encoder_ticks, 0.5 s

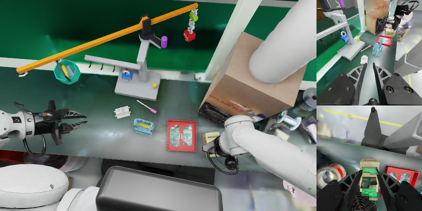R joints -45 -23 3 -124 -52 -43 66, 206 -207 81, -8 -2 -100, -30 96 0, 38. L joints 76 20 -11 -115 -50 -31 -22, 211 294 187, 38 -66 -64, -87 -50 0, 21. Camera 107 6 907, 27 5 -96, 20 -98 0
1531,1788,2077,632,1451,1562,2796,38,2915,2280,1918,739,1485,1692,1802,21

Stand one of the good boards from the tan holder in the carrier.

1599,1892,2128,502,1587,1564,2834,0,2915,2280,1918,739,1485,1692,1802,21
